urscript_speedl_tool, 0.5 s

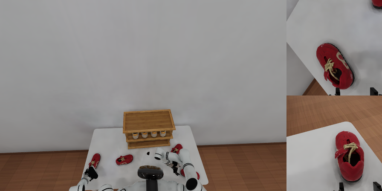R 319 1307 313, 62 77 -16, -25 1 -97, 61. L -473 1263 277, -17 86 48, 61 48 -64, 61. Camera 1366, 0 72 70, 100 1 0

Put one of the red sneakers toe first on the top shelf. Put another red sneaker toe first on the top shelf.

speedl(in_tool([-0.002, -0.001, -0.002, -0.01, -0.01, 0.01]), a=5) # right
rq_move(0) # right
speedl(in_tool([-0.060, -0.012, 0.031, -0.17, 0.45, -1.36]), a=5) # left
rq_move(0) # left
